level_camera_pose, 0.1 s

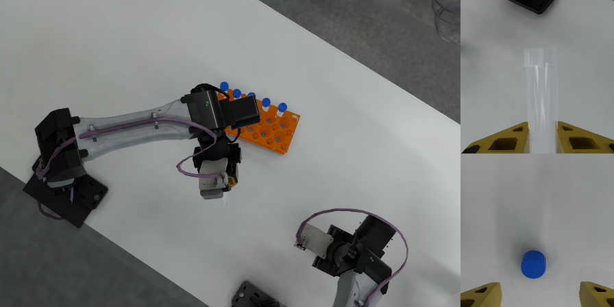R 240 924 -149, -5 100 0, 44 2 90, 51. L -11 818 7, 19 66 -72, -98 17 -11, 13. Camera 971, 0 100 9, 100 0 0
R560731213495600500544502590051 L497704252519566428402517489013

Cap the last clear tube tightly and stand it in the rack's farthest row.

R561730212500600499544501590052 L493703250514560421401507488000
